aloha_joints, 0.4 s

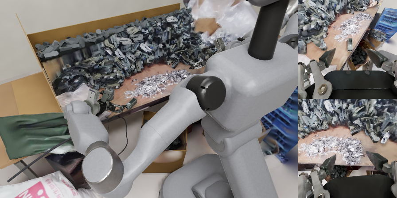R joints -121 -32 63 139 119 12 54, 427 -166 149, 69 13 -71, 13 -99 -5, 88. L joints 90 -19 -46 -94 -43 0 59, 402 351 108, 42 -72 -55, -87 -50 -1, 88. Camera -291 553 853, 61 -34 -71, -48 -88 0
[1.579, -0.333, -0.811, -1.638, -0.753, -0.006, 1.036, 1.00, -2.110, -0.553, 1.102, 2.435, 2.075, 0.214, 0.941, 1.00]

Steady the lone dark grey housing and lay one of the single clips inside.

[1.370, -0.275, -0.566, -1.562, -0.752, -0.054, 1.081, 1.00, -2.247, -0.812, 1.304, 2.340, 2.315, 0.290, 1.043, 1.00]
